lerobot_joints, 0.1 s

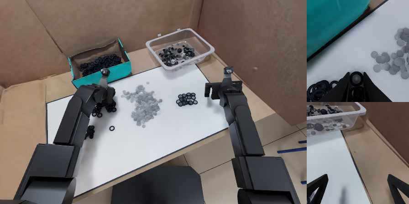R joints -5 8 -1 -86 0 0 34, 604 -279 77, 84 -10 -53, -3 -99 14, 99. L joints 10 -14 -4 82 14 -15 -54, 584 228 39, 57 -17 -80, -30 -95 -1, 23. Torso joints 40. Base. Camera 216 23 590, 50 0 -87, 0 -100 0
{"right_j1.pos": -5.1, "right_j2.pos": 8.5, "right_j3.pos": -1.0, "right_j4.pos": -86.1, "right_j5.pos": -0.1, "right_j6.pos": 0.1, "right_j7.pos": 33.6, "right_grip.pos": 99, "left_j1.pos": 9.9, "left_j2.pos": -13.7, "left_j3.pos": -4.4, "left_j4.pos": 82.1, "left_j5.pos": 14.1, "left_j6.pos": -15.1, "left_j7.pos": -54.2, "left_grip.pos": 23, "t1.pos": 40.0, "forward.pos": 0.0, "left.pos": 0.0, "turn_left.pos": 0.0}

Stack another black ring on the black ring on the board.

{"right_j1.pos": -5.1, "right_j2.pos": 8.5, "right_j3.pos": -1.0, "right_j4.pos": -86.1, "right_j5.pos": -0.1, "right_j6.pos": 0.1, "right_j7.pos": 33.6, "right_grip.pos": 99, "left_j1.pos": 9.6, "left_j2.pos": -13.5, "left_j3.pos": -4.1, "left_j4.pos": 83.4, "left_j5.pos": 13.4, "left_j6.pos": -12.5, "left_j7.pos": -54.7, "left_grip.pos": 18, "t1.pos": 40.0, "forward.pos": 0.0, "left.pos": 0.0, "turn_left.pos": 0.0}
